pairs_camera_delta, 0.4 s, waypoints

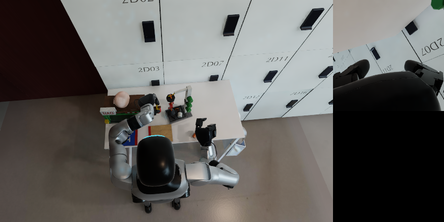R 219 66 1036, 48 -53 70, -62 -77 -16, 58, tips -18 50 129, -20 117 126, -50 44 58. L -46 -19 1044, 48 36 80, -8 -89 45, 29, tips 9 65 123, 11 102 130, 46 41 54. Camera 1085, -2 -46 -89

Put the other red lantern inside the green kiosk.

R: position x=+0 y=+0 z=+0 rotation rx=+0.1 ry=+0.0 rz=-0.1 grip=+5 thumb thumb_x=+0 thumb_y=+1 thumb_z=+0 index index_x=+0 index_y=-1 index_z=+0 | L: position x=+40 y=-5 z=-9 rotation rx=-0.5 ry=+0.7 rz=-1.0 grip=-29
